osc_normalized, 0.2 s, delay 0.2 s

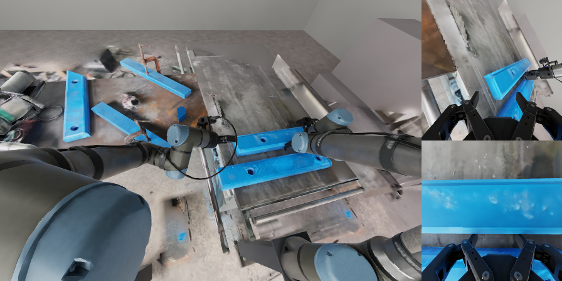R 469 -591 18, 15 1 -99, 5 -100 0, 88. L 513 -205 97, 22 -77 -59, -39 -63 67, 88. Camera 151 8 705, 52 -18 -84, -19 -98 9

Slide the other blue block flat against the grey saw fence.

[0.035, -0.003, 0.000, 0.007, -0.021, 0.002, -1.00, -0.047, 0.030, 0.005, 0.045, -0.034, -0.081, -1.00]
